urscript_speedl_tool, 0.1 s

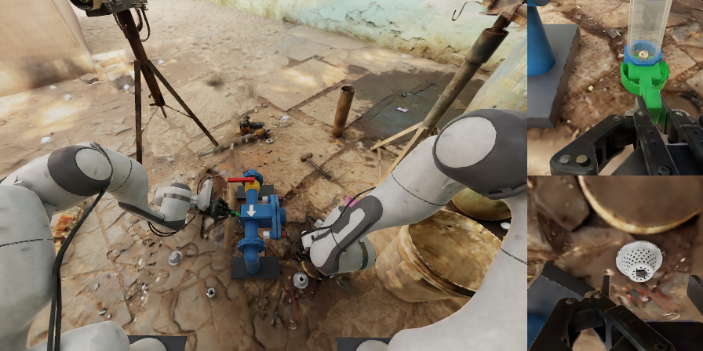R 168 848 220, -25 94 -24, 70 0 -72, 76. L -151 858 483, 86 51 4, 5 0 -100, 15. Camera 919, 0 76 64, 100 1 0

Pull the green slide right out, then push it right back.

speedl(in_tool([0.000, 0.000, 0.000, 0.00, 0.00, 0.00]), a=5) # right
rq_move(32) # right
speedl(in_tool([-0.014, 0.000, -0.023, 0.00, 0.00, 0.00]), a=5) # left
rq_move(255) # left
